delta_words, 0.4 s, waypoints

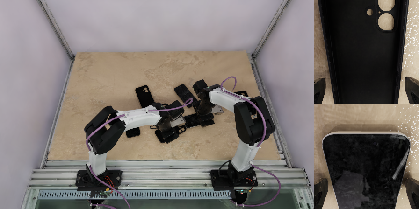R 215 937 454, -1 100 0, 26 1 -96, 88. L 36 927 376, 15 99 8, 49 0 -87, 88. Camera 950, -1 87 50, 100 1 0

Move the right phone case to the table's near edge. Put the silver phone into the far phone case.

R down 9 near 2 ccw 1 L left 5 down 14 near 3 tipleft 1
